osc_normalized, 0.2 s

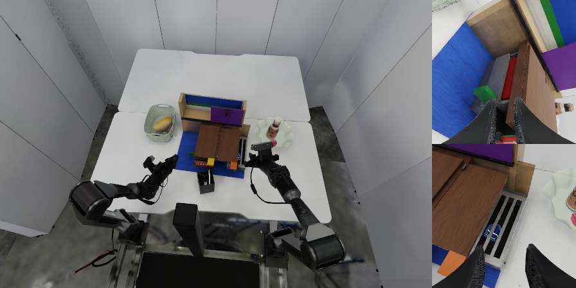R 318 -192 230, 72 25 -65, 33 -94 0, 32. L 301 167 155, 88 -32 -36, 16 -51 84, 13. Camera -158 -44 1065, 52 3 -85, 9 -100 3

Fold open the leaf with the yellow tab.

[0.000, 0.000, 0.000, 0.000, 0.000, 0.000, 0.34, 0.008, 0.015, -0.117, -0.303, 0.097, 0.207, 0.43]
